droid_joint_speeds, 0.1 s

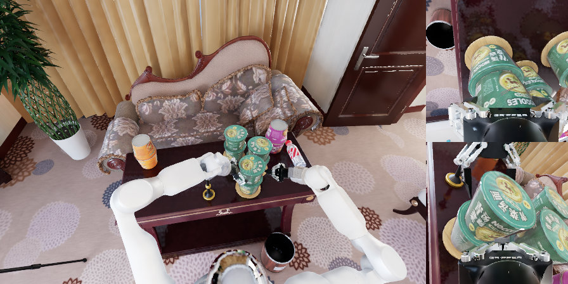R joints -12 18 -7 100 24 -16 -56, 579 -250 161, 58 55 -60, 79 -21 57, 0. L joints 122 74 -84 -86 84 -25 -16, 580 -144 164, 34 -59 -73, 94 25 23, 102. Camera -86 43 1111, 69 -3 -72, -8 -100 -3

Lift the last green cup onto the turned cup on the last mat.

[0.02, -0.27, 0.12, -0.18, 0.20, 0.26, -0.29, 1.00, -0.29, -0.31, 0.03, -0.22, 0.07, -0.12, -0.26, 0.00]
